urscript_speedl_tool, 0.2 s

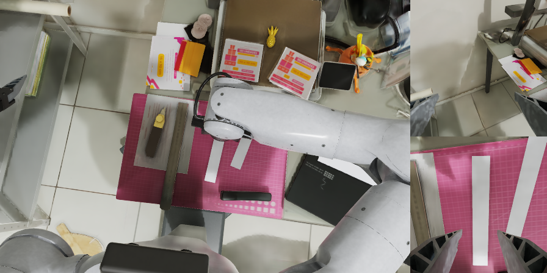R 39 848 169, 0 100 0, 97 0 -23, 38. L -411 667 268, 39 58 72, 87 2 -49, 83. Camera 947, 0 98 19, 100 0 0

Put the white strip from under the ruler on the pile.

speedl(in_tool([0.020, -0.002, 0.083, 0.00, 0.00, 0.00]), a=5) # right
rq_move(138) # right
speedl(in_tool([0.000, 0.000, 0.000, 0.00, 0.00, 0.00]), a=5) # left
rq_move(0) # left
